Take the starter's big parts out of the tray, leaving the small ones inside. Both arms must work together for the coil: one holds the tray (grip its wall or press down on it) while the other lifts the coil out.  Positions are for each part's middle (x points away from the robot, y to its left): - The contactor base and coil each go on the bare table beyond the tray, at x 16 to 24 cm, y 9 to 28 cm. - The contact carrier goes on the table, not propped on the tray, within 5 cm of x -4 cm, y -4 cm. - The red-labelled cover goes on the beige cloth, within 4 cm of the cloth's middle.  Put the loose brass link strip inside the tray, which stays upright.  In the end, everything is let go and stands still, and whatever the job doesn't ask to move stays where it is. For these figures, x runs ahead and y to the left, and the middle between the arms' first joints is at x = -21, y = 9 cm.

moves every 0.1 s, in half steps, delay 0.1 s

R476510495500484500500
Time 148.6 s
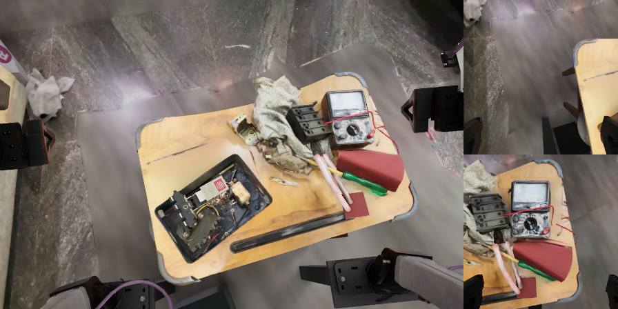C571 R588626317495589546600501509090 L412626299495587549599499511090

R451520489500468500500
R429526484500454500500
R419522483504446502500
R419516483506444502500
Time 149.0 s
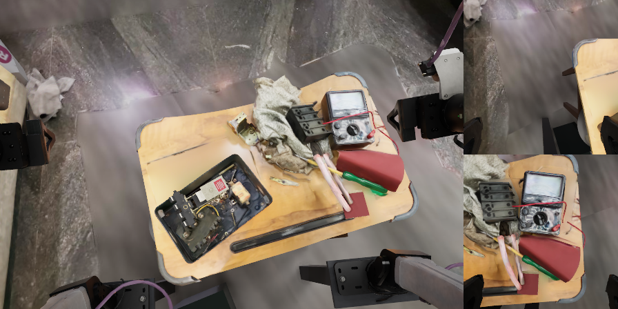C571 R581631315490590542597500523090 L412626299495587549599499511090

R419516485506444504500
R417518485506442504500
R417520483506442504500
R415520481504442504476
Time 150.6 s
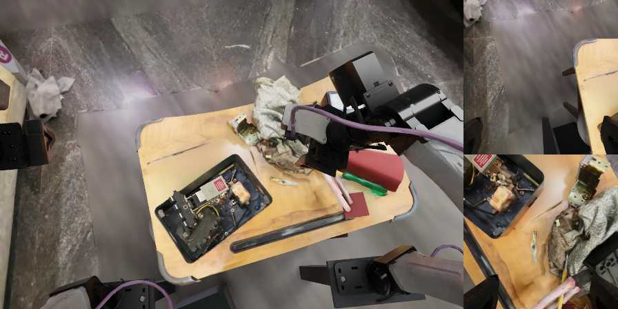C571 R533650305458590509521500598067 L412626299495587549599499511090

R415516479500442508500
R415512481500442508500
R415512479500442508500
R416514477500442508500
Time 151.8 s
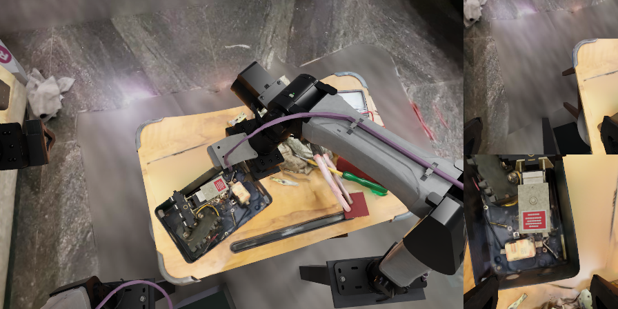C571 R503662299460590482453497588067 L412626299495587549599499511090

R479512479492488502500
R481508481492492502500
R483508481492494502500
R485512481492496502500
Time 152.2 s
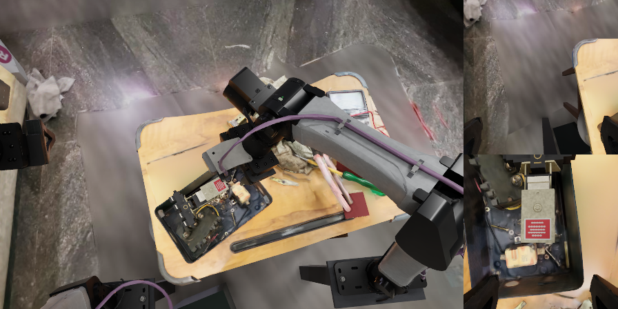C571 R501664298462590479450498586067 L412626299495587549599499511090

R487516479492496502500
R491514479490496501500
R497512478488498499500
R497508480488498499500
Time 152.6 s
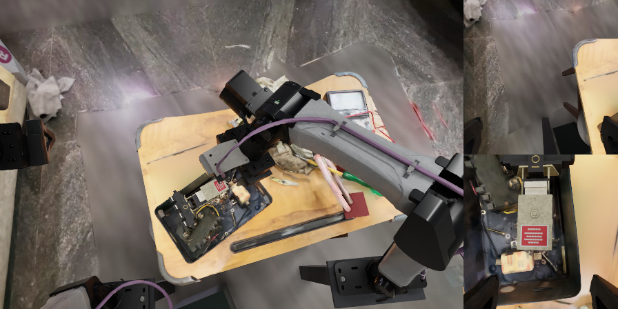C571 R499665297461590480449496586067 L412626299495587549599499511090

R497508480488498499500
R499508480488498499500
R499508480488498499500
R499508480488498499500
R499508480488498499500
R499508480488498499500
R499506482490498499500
R499504486494498498500
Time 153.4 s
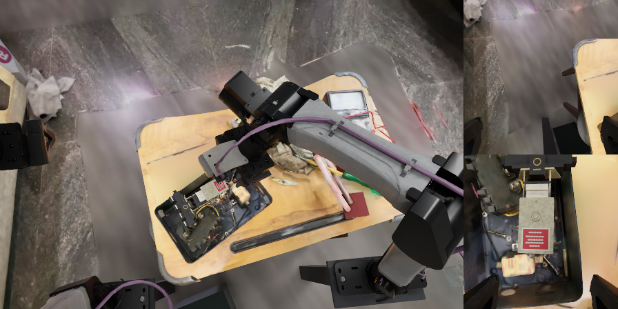C571 R499666297460589478448498585067 L412626299495587549599499511090

R501502490
R504500494
R504500494
R504500494
R504500494
R504502494
R504500494
R504500494
R504500496
R504500496
R504500496
R504500496
R504500496
R504500498
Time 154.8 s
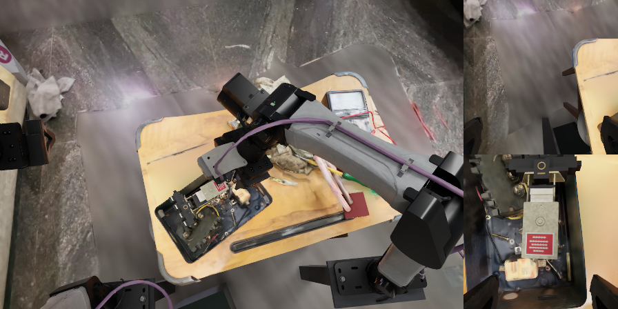C571 R498666296460589476447499585066 L412626299495587549599499511090

hold
hold
hold
hold
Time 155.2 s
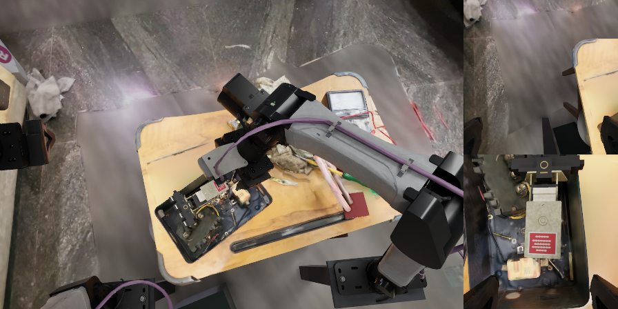C571 R499666295461589476447500585066 L412626299495587549599499511090

R489512489500502500500
R477524477
R468546474
R465558478
R470552496504506504500
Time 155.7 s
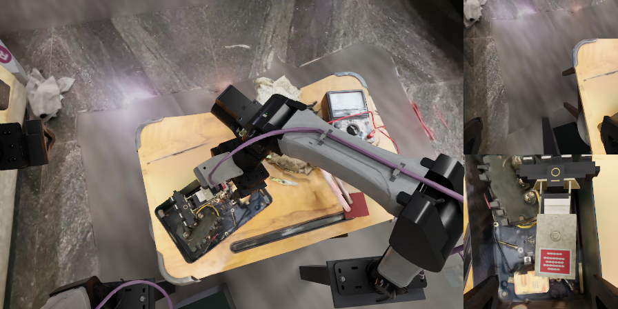C571 R497670290463589473447503585066 L412626299495587549599499511090

R474538506504506504500
R477522513506504506500
R479514513506504506500
R485510509506502504495
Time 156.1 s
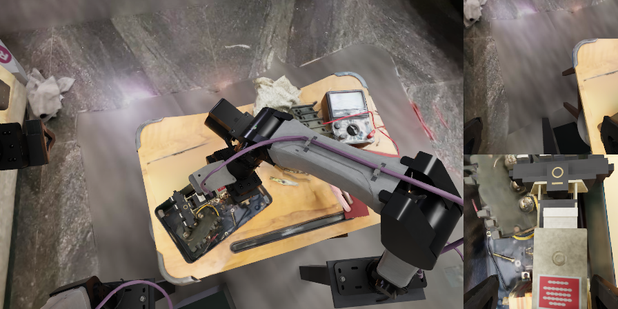C571 R494677289462589473448503585066 L412626299495587549599499511090

R490508507506502502495
R494506506504500502492
R496508506504502502492
R496506506504502500492
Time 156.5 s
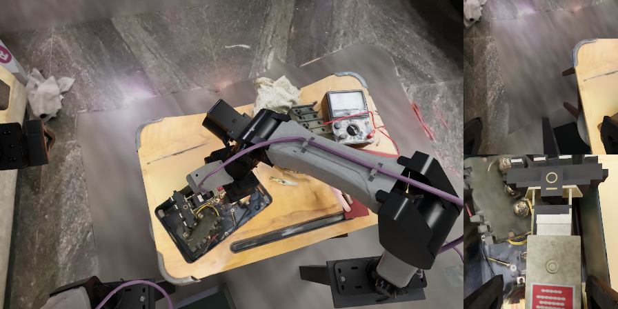C571 R492677289461588474448502586058 L412626299495587549599499511090

R498506506504502500492
R498506506504500500492
R498504506504500502492
R498506506504500500492
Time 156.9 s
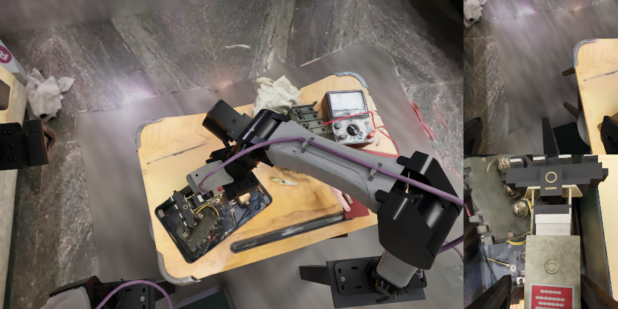C571 R492677289461588474449503586046 L412626299495587549599499511090

R498504506504500500492
R498504506504500500492
R496504506504500502492
R496504508504500502492
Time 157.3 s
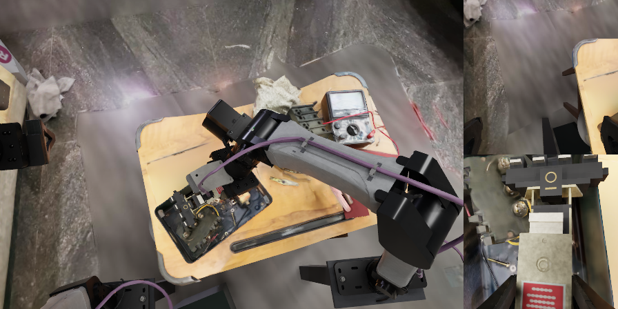C571 R492677289461588474449503586037 L412626299495587549599499511090

R496504506504500502495
R498504506504500502495
R498474506504500502506
R498444506
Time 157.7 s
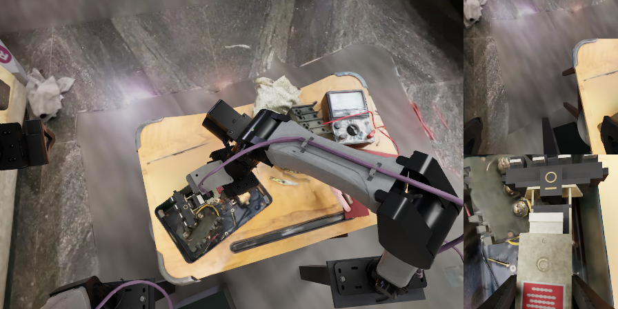C571 R492677289461588474449503586037 L412626299495587549599499511090

R496440508
R501434518506508504500
R511440521506518504500
R522448529506532502500
